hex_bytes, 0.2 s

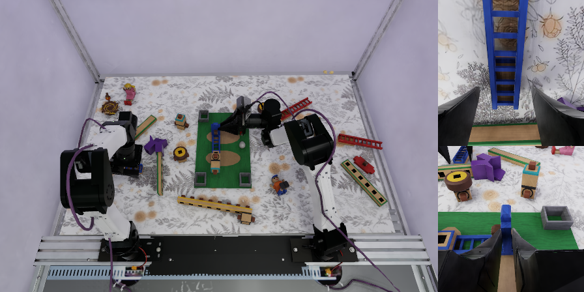R -3 874 602, -100 -2 0, 0 -2 100, 11. L -317 925 454, -28 96 -1, -1 0 100, 65. Camera 944, -1 86 51, 100 1 0

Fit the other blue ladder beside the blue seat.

800800800800800800FFF800800800800800800BA6
